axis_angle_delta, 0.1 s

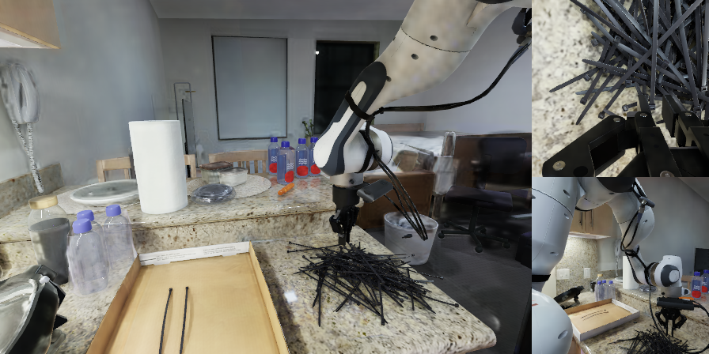R 538 -102 57, -2 -1 -100, -34 94 0, 18. Camera 21 402 426, 87 -43 -25, -44 -90 -2

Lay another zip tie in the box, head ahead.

position: 0.2 0.3 -1.5; rotation: 0.55 -0.76 0.34 1.0; gripper: 1.9
